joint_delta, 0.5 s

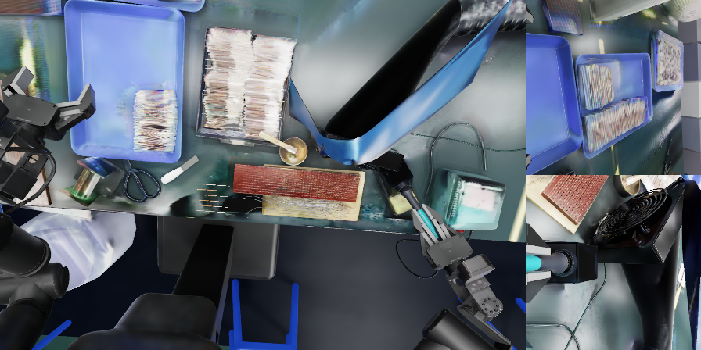R joints 48 -29 -53 -103 -17 10 67, 207 -542 120, 64 38 -67, 52 -85 1, 17. L joints -1 14 4 -141 28 83 8, 457 209 192, 79 -17 -59, -20 -98 2, 107. Camera 447 -154 797, -25 -2 -97, 7 -100 1

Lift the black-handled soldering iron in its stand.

R508515494485500509491483
